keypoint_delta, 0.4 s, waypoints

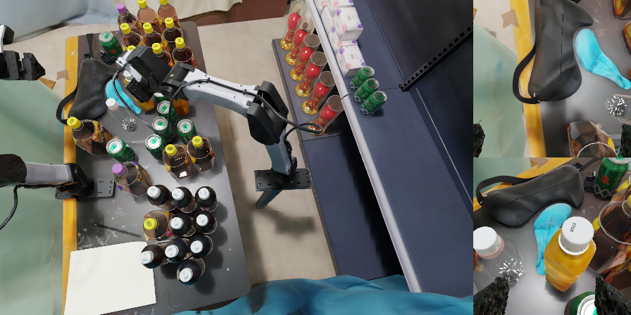R -297 668 476, -69 60 41, 50 -2 87, 61. L -572 583 445, -3 88 48, 100 1 5, 94. Camera 896, 3 95 32, 100 -4 0

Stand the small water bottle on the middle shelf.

R432517460484474491468478489
